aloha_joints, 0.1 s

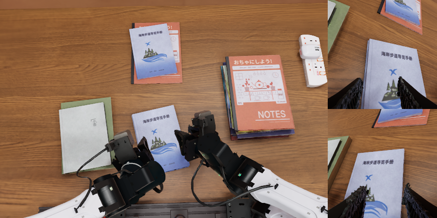R joints 49 66 18 10 8 34, 230 -32 98, 65 50 -58, 34 -87 -37, 40. L joints -64 56 17 -15 -44 -71, 201 108 90, 80 -7 -59, 19 -91 37, 40. Camera 32 35 897, 32 -1 -95, -3 -100 0
[-1.125, 0.986, 0.293, -0.257, -0.769, -1.236, 0.45, 0.853, 1.150, 0.306, 0.171, 0.145, 0.592, 0.45]

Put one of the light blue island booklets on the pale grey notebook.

[-1.128, 0.988, 0.298, -0.260, -0.790, -1.238, 0.46, 0.854, 1.159, 0.297, 0.182, 0.146, 0.593, 0.45]
